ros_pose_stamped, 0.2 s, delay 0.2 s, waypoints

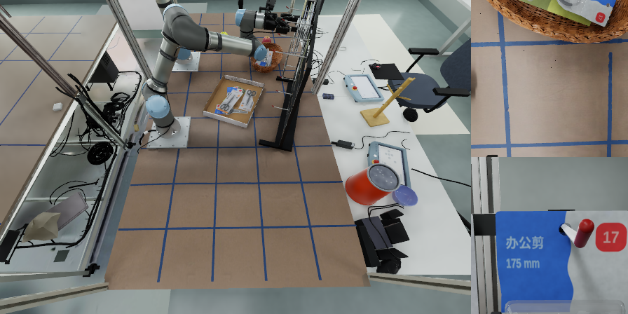R 754 -64 484, 96 -29 1, -29 -96 -1, 82. L 469 371 354, 0 0 -100, 0 -100 0, 87. Camera 433 -1113 997, -1 48 -87, 100 -1 -1
right_pose: {position: {x: 0.7540, y: -0.0637, z: 0.4836}, orientation: {x: 0.695, y: -0.106, z: 0.704, w: 0.101}}
right_gripper: {position: 0.0819}
left_pose: {position: {x: 0.4688, y: 0.3707, z: 0.3537}, orientation: {x: 1.000, y: 0.000, z: 0.000, w: 0.002}}
left_gripper: {position: 0.0875}

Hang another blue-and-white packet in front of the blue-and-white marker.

right_pose: {position: {x: 0.7589, y: -0.0658, z: 0.4826}, orientation: {x: 0.695, y: -0.105, z: 0.704, w: 0.101}}
right_gripper: {position: 0.0413}
left_pose: {position: {x: 0.4693, y: 0.3708, z: 0.3540}, orientation: {x: 1.000, y: 0.000, z: -0.001, w: 0.002}}
